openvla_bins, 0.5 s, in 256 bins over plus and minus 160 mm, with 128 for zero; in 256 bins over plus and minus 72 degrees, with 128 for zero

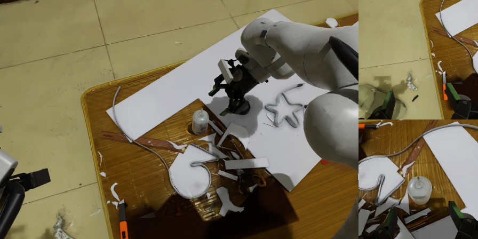R 127 -49 959, -64 58 50, -36 -80 48, 88. L -330 130 569, -13 7 99, 96 -25 14, 88. Camera 936, 0 -51 -86

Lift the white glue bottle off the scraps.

92 160 155 128 127 128 242 128 128 128 128 128 128 255
